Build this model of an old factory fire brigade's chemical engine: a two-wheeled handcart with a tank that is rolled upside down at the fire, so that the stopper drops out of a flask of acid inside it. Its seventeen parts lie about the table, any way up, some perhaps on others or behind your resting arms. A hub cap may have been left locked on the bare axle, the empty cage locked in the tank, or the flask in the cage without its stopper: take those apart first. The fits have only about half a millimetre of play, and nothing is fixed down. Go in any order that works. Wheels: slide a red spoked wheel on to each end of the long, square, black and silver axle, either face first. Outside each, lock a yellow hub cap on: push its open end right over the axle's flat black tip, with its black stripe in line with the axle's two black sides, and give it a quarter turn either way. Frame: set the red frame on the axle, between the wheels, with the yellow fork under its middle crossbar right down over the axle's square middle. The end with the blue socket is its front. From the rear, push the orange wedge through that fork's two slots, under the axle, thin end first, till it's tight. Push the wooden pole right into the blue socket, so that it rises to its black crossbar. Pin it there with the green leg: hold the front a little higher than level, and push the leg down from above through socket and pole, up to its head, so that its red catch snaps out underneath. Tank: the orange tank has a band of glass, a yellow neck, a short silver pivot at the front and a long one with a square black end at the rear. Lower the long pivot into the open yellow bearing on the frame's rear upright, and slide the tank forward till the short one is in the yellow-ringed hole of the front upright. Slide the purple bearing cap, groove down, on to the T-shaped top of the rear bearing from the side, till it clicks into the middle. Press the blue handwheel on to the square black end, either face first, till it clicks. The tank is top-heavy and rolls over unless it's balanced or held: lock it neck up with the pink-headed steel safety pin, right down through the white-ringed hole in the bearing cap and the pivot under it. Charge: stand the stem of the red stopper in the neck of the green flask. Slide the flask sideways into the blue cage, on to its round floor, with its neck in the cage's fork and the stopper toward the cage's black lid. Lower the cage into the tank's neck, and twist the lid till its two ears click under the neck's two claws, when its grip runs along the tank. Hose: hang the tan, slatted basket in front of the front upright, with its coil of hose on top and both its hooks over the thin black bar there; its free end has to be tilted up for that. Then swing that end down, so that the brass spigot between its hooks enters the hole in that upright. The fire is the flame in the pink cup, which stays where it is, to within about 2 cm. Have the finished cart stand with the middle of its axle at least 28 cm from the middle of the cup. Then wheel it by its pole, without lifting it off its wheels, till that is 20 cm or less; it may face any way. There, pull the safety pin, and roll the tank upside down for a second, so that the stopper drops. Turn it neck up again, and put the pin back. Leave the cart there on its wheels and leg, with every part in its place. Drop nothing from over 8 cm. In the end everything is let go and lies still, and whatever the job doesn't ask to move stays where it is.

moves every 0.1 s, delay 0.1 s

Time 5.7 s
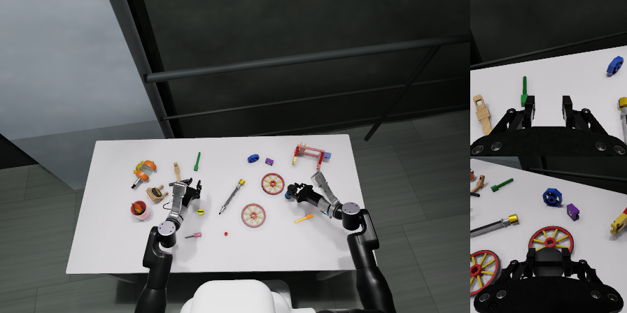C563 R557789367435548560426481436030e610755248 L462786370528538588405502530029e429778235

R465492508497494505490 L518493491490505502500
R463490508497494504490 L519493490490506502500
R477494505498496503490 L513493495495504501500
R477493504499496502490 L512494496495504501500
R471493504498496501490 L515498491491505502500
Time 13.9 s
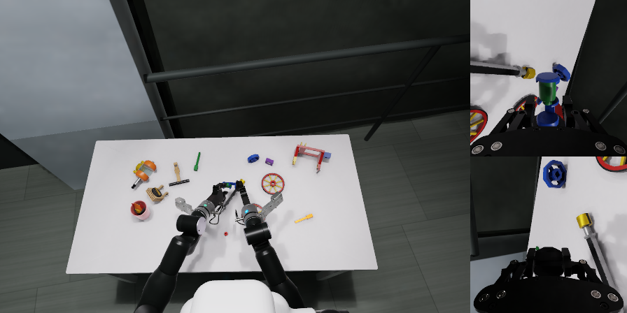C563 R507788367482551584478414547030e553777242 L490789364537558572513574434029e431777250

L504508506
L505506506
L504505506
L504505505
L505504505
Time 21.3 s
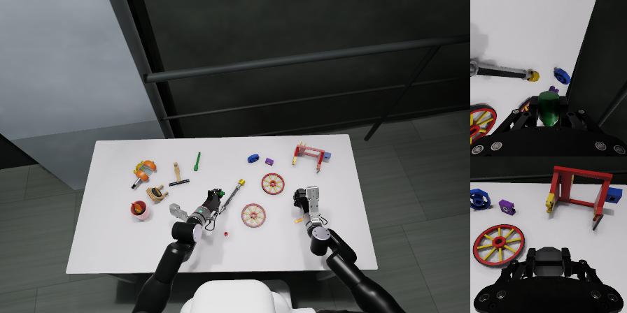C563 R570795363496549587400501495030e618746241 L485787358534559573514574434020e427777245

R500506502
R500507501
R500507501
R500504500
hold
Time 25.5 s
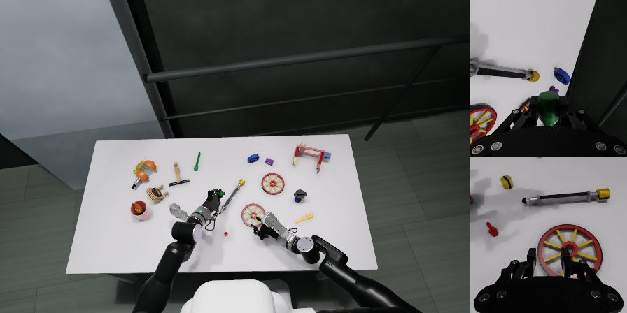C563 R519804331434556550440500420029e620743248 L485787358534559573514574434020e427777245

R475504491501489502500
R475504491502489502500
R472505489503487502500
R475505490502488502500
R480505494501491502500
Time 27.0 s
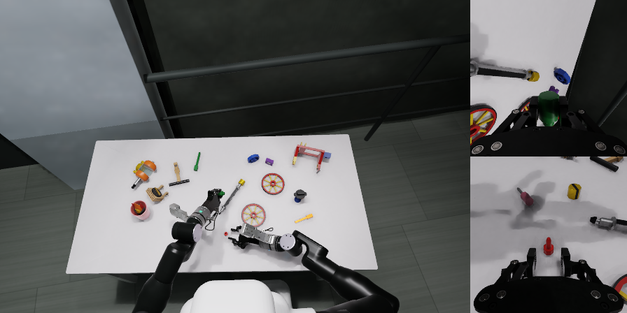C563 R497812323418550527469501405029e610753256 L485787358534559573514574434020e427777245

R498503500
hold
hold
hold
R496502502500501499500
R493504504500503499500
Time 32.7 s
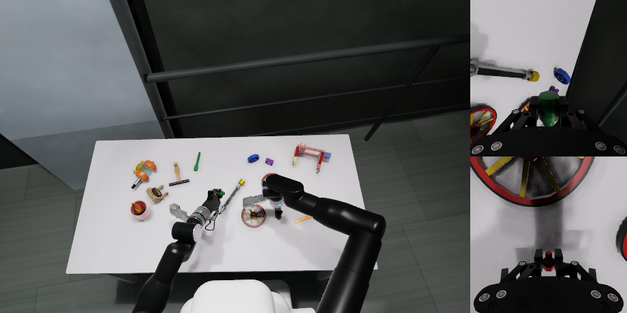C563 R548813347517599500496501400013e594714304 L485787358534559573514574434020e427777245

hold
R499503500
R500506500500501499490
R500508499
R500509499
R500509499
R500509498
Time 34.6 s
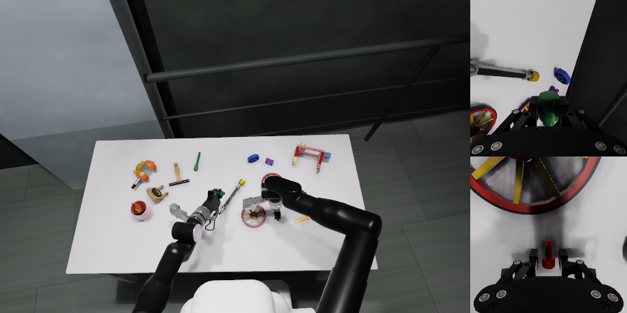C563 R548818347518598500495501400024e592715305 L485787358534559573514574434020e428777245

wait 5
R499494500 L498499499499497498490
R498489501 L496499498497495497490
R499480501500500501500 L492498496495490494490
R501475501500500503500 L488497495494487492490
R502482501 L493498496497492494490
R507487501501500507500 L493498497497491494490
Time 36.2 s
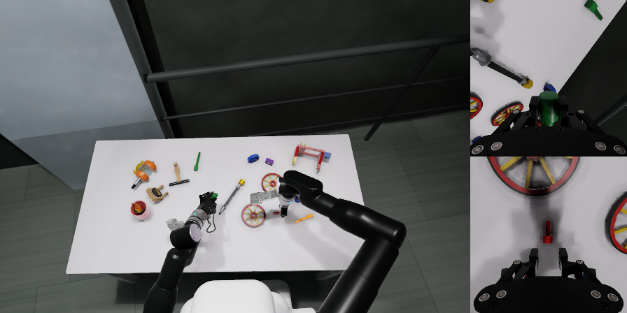C563 R551806348498600501497501400024e604709298 L478786354522564573550557435020e434779240

R505503497500501503500 L497498498498496497490
R502505498 L497498500499497498490
R500507499 L497498500499497498490
R501508499 L497498499499496498490
R501508500500500501500 L497499499499496498490
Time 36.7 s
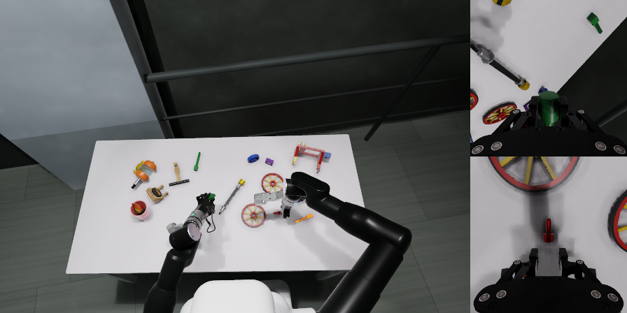C563 R552809347495600502496501400024e607710295 L476785353520565573557553437020e435779240

R501505500
R501502499
hold
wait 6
R498504500499504500500
R496509500499507500500
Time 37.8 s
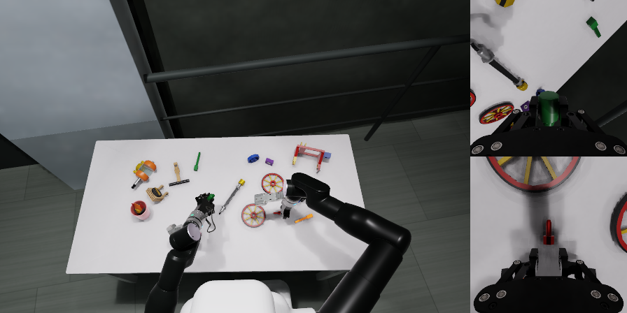C563 R552810347494600501493501400024e607712295 L476785353520565573559552438020e436779240

R496512499500504500500
R497511498
R498509499
R498508500
R498505500
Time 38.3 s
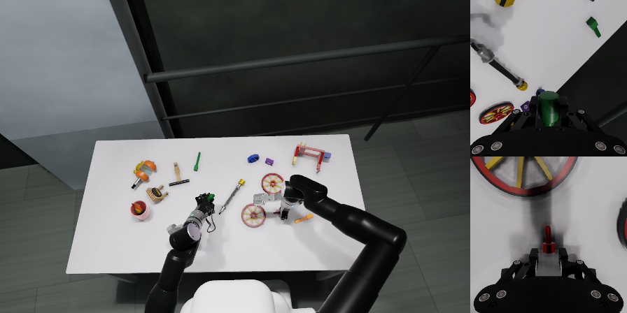C563 R551815347495600501490501401024e606714296 L476785353520565573559552438020e436779240

R499505500
R498506500
R498507500
R498504500499500500476
R499501500500500500476
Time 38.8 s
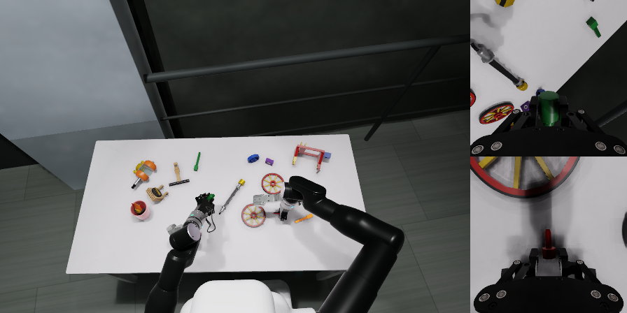C563 R551818347495600501489501401013e605716296 L476785353520565573559552438020e436779240

R499500500500499500487
R499500499500499500488
R499500500500500500488
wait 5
R501494500
R501489499
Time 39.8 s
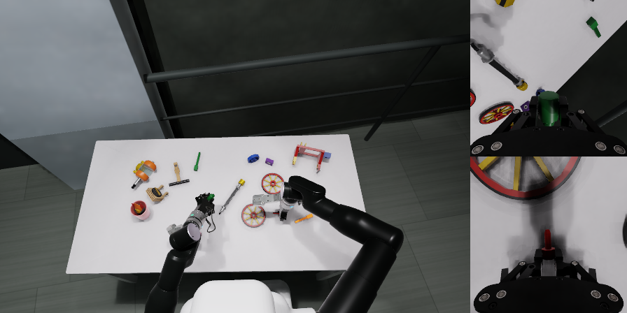C563 R550817347495600501490500401013e605715296 L476785353520565573559552438020e436779240

R500479500
R499472501501499499490
R492473505505494498490
R487478506509489498490
R482484504510486498490
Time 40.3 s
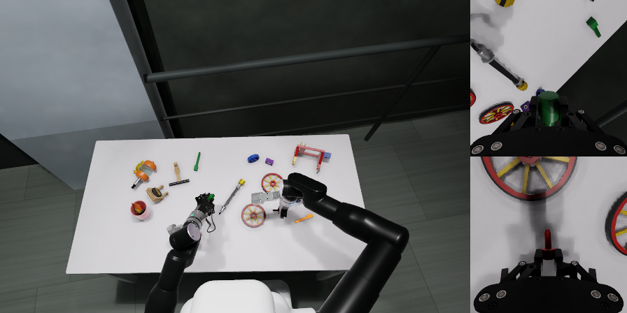C563 R547807348496600507497507400013e606710296 L476785353520565573559552438020e436779240

R481486504511485497490
R479487504512485498490
R477487504512485499490
R478487504512485499490
R478487504513485499490
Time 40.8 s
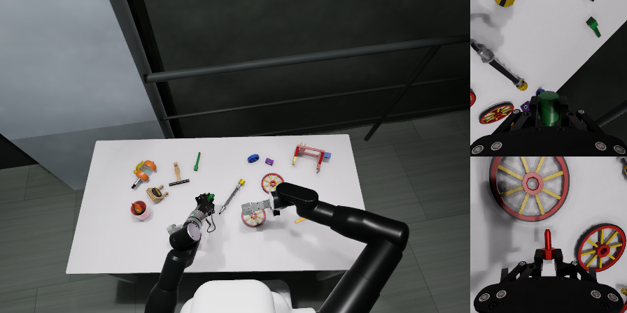C563 R537800351495596527523528407013e606707297 L476785353520565573559552438020e436779240

R478487503513486500490
R478487503513486500490
R478486503514487500490
R478487503514487501490
R478487503514487501490
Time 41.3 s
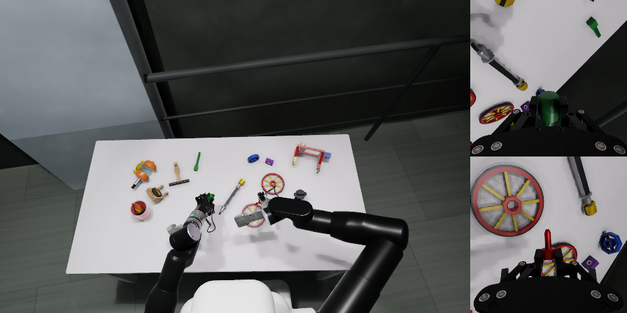C563 R526793353485586549544550425013e605706297 L476785353520565573559552438020e436779240

R478487503514488501490
R478487503514489502490
R477487502515489502490e500507500
R478489501515490501490
R477490500515491502490
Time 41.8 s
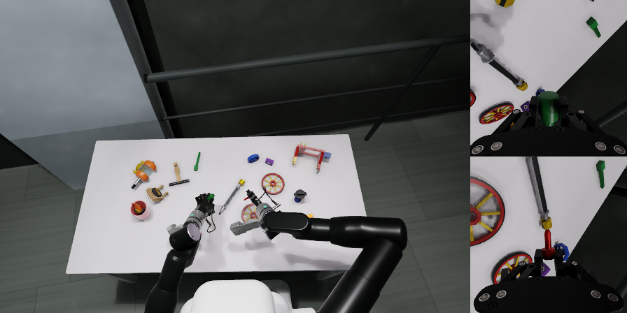C563 R514785356471568567554569453013e604707298 L476785353520565573559552438020e436779240

R476489501515491502490
R476490501515492501490
R476489502516493501490
R475489502517493501490
R476489503517495500490
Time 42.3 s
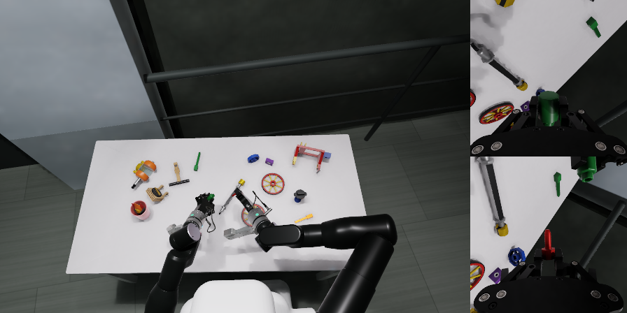C563 R502777358458544580556582485013e600712301 L476785353520565573559552438020e436779240

R477491503515496500490e484518508
R484495501510497500490e491517503
R489502500506499500490
R487501500506499500490
R486501499505499500490
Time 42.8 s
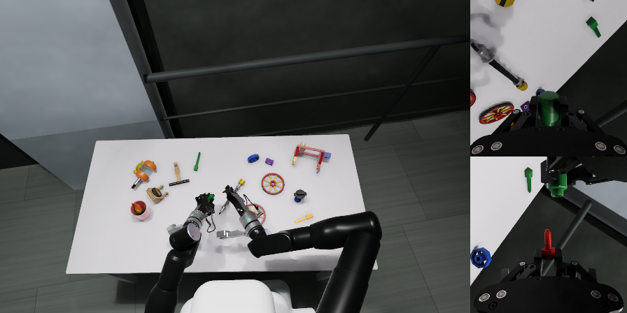C563 R493774359455527585555583503013e593718304 L476785353520565573559552438020e436779240

R489502499504499500490
R493502499e498514498
R495503498e501516495
R496505499
R495506499
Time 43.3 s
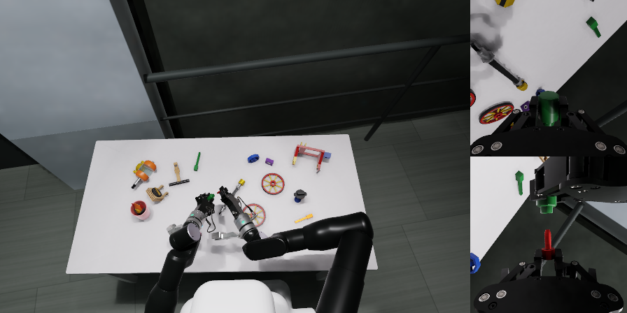C563 R489774358454524585555583507013e590723304 L476785353520565573559552438020e436779240

R494504498501500500490
R495503499e500515495
R498503499e503513494
R502504500
R502502501
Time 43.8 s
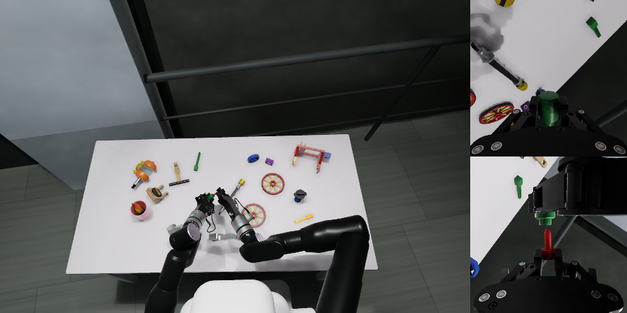C563 R487775357453523585555583508013e589727303 L476785353520565573559552438020e436779240

R502501501
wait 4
R499502501499500503490
R498504501497500506490
R499506500497501504490
R498504499e502516491
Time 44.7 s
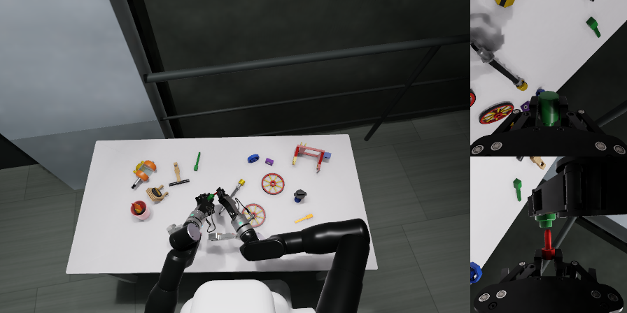C563 R487776358453523585551586506013e590729302 L476785353520565573559552438020e436779240

R496503498e501517491
R497505498
R496506497
R493504497
R494505497e498514493
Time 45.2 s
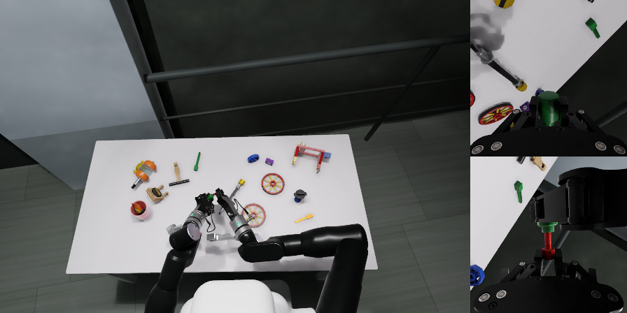C563 R485777358453523585551586505013e590735299 L475785353519565573559552438020e436779240

R500500500
R500500500500500500490
hold
hold
hold
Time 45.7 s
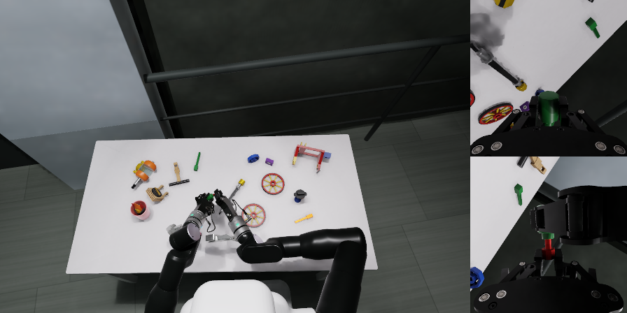C563 R484778357453523585551586505013e590737298 L476785353520565573559552438020e436779240

Re498496504
R502498501
R504496503e507504493
R506495503e510507490
R509495503
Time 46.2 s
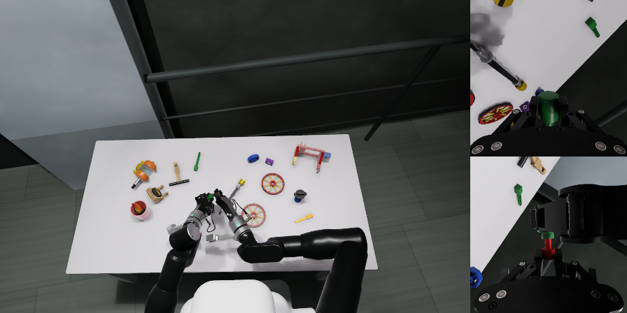C563 R485777357452523585552585506013e592737297 L476785353520565573559552438020e436779240

R509495503
R507496503
R503498501e505504494
R501498500e503505495
R501501498
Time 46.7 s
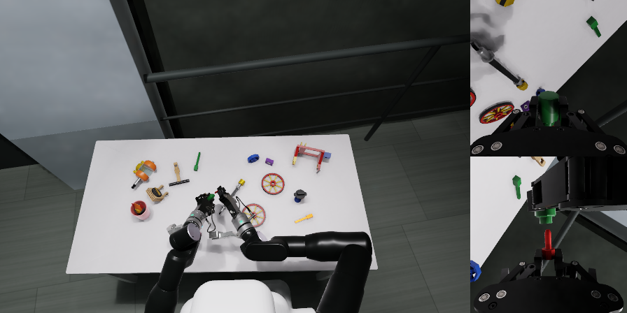C563 R488776359453523585552585506013e594738295 L476785353520565573559552438020e436779240

R500501498
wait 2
R499500498499499501490
R499501497499498501490
R500501498
R499502498
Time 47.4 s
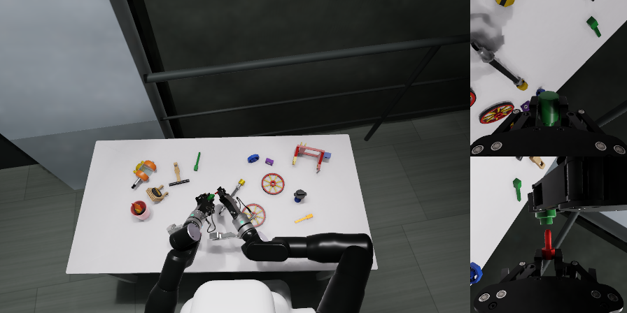C563 R488776358451523584551586506013e595739294 L476785353520565573559552438020e436779240

R497502498e499508495
R496502498e498510494
R496504498
R496504498
R494503498
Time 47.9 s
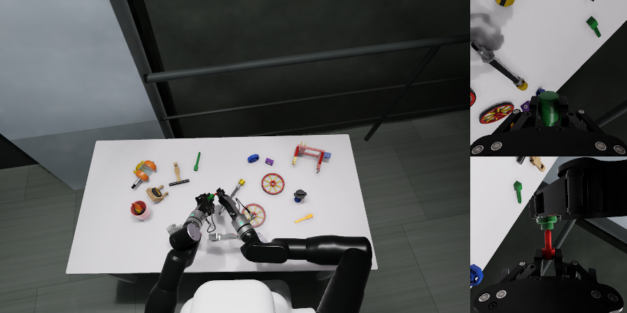C563 R486777357451523584551586506013e595742292 L476785353520565573559552438020e436779240

R494504498
R494504497
R493504497e495510495
R492505497e495512494
R493505496
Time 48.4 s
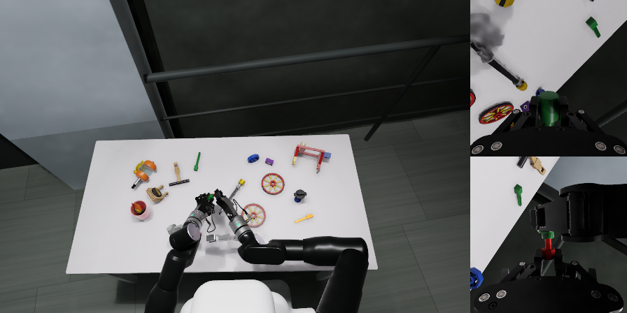C563 R484778357452523584551586506013e593744292 L476785353520565573559552438020e436779240

R494503497
R495502497
R496502497
R496502498
R496501498
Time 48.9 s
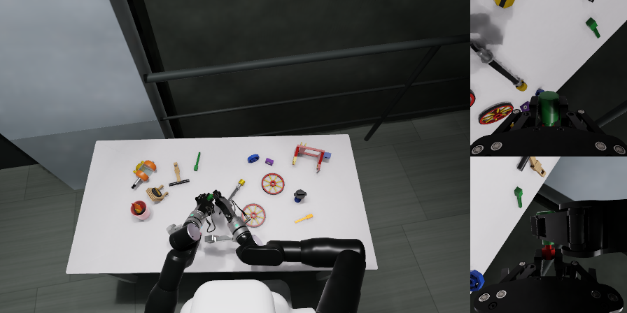C563 R483779357452523585551586506013e592746292 L476785353520565573559552438020e436779240

R497501497
R497501497
R497501497
R497501498
R500500500
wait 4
R503498501
R506496502
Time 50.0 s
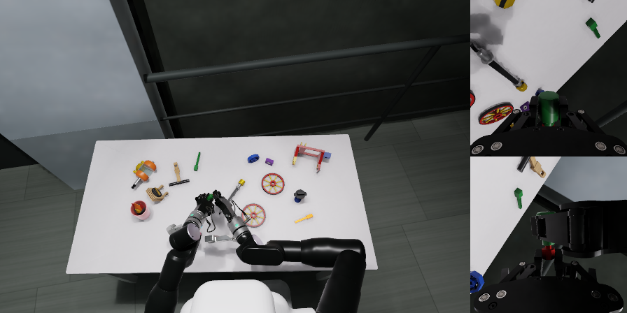C563 R483779356451523584551586506013e592745291 L476785353520565573559552438020e436779240

R506496503
R506495504 L498500500
R508494505 L497500500
R509494506e505501495 L497501501
R510494507e505502495 L496502501
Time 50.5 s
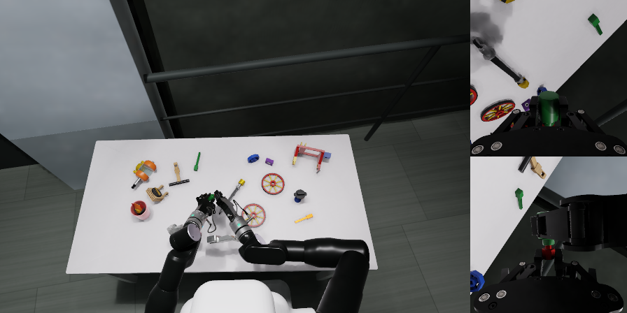C563 R484778356449524583551586506013e594744291 L477784352521565573558552437020e436779240

R512493508502503500490 L496502501
R512492509502503500490 L495502501
R508495507 L496502501
R504498504
R502498503
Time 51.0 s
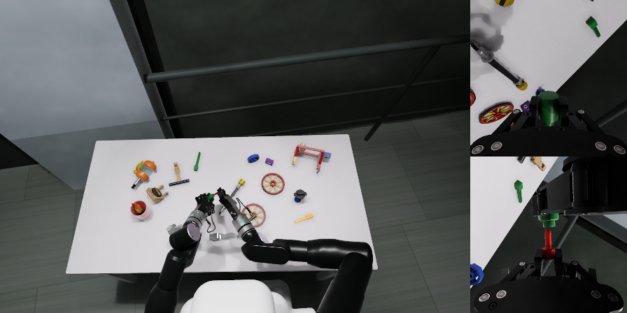C563 R487777358451523584551586506013e596744289 L476785353520565573559552438020e436779240

R502498503
R502498503
R502498503
R502499502
R502500501
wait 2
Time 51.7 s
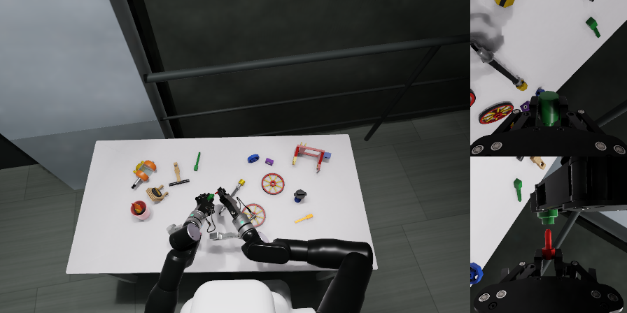C563 R488776358452523584551586506013e596744289 L476785353520565573559552438020e436779240

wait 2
R500500499499499500490
R499501497497497500490
R498500497
R498500499
R496501498
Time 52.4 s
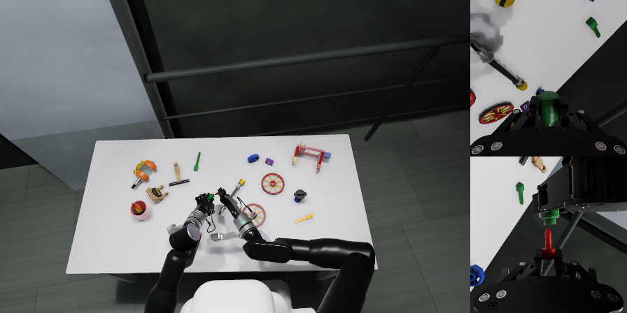C563 R488776358450525583551586505013e597744289 L476785353520565573559552438020e436779240

R495502498
R495503498
R495504497
R494505496
R493506496
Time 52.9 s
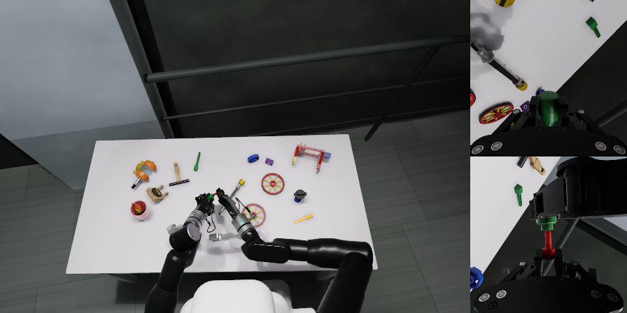C563 R486777357450525583551586505013e596744290 L476785353520565573559552438020e436779240

R493505496
R493505496
R492505496
R493505496
R494504496
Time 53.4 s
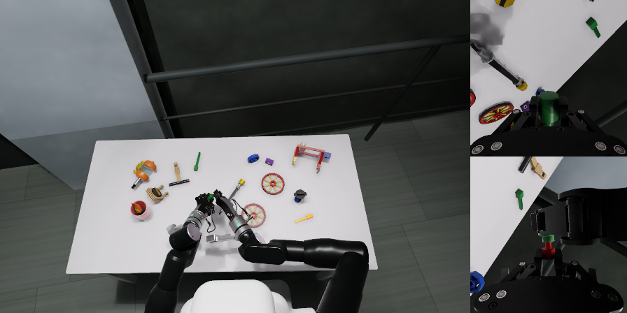C563 R483779356450525583551586505013e593746290 L476785353520565573559552438020e436779240

R495503496
R496502497
R497502497
R497502497
R497502497
R497501497
R498501497
R498501498
R500500500
hold
R501500501
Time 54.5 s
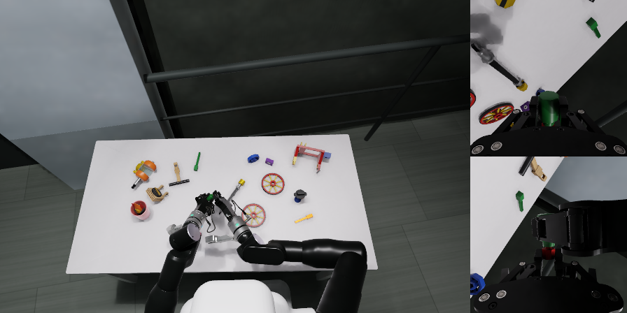C563 R483779356450525583551586505013e593746290 L476785353520565573559552438020e436779240

hold
hold
hold
R501500501500501500514
R501500501500501500509
R501500501500501500506
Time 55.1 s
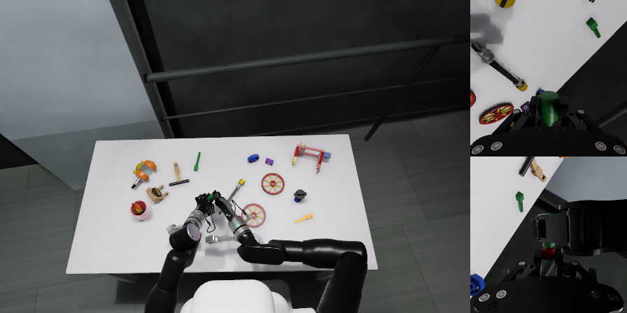C563 R482780356450525583551586505022e593746290 L476785353520565573559552438020e436779240

R501499501
hold
hold
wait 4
R503499496
R506498491
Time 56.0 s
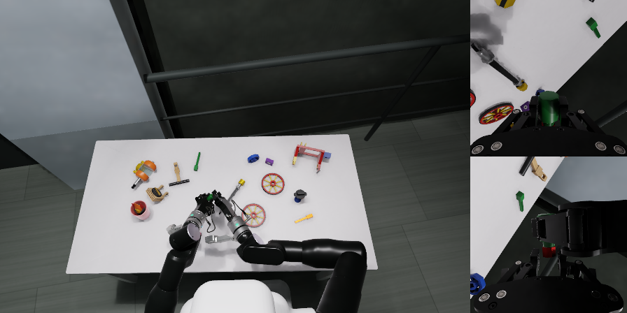C563 R483779356450525583551586505021e594746290 L476785353520565573559552438020e436779240

R513497485498501501500
R518497481497501501500
R526500488492502503506
R532504496487503505506
R536502503485504507505
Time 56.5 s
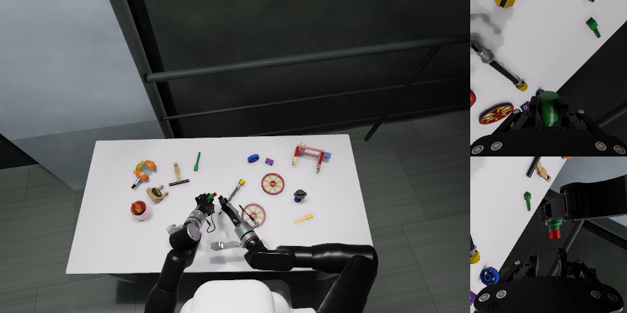C563 R492778350451532581547588494026e602743285 L476785353520565573559552438020e436779240

R537503505484504507500e528490474
R538503506484505507500
R539504506484505507500
R538503506484505507500
R539503507484505507500
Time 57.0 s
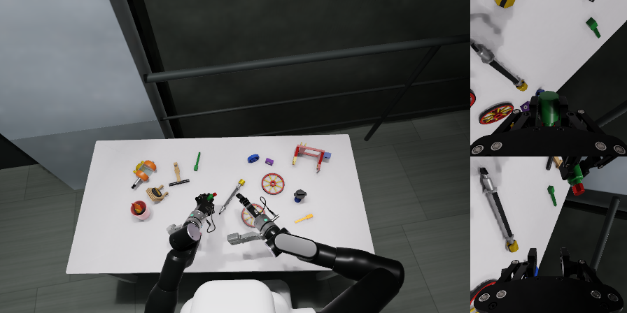C563 R510781352451550571534586463028e615736274 L476785353520565573559552438020e436779240

R539502506485504507500
R540503508485505506500
R541504508484505506500
R540504508484505506500
R541504509484505506500
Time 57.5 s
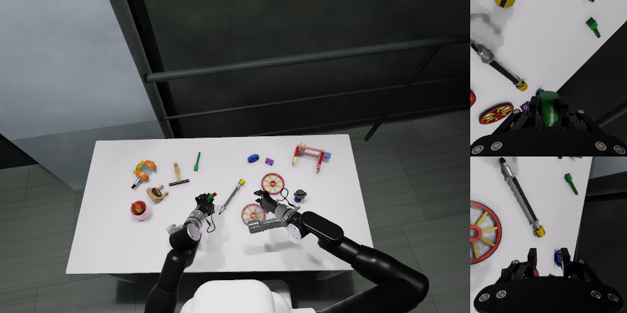C563 R527783354447563557520574436028e622727267 L476785353520565573559552438020e436779240

R540503508485505506500
R541502509485506506500
R540503509484505506500
R540502509485505506500
R540501510485506507500
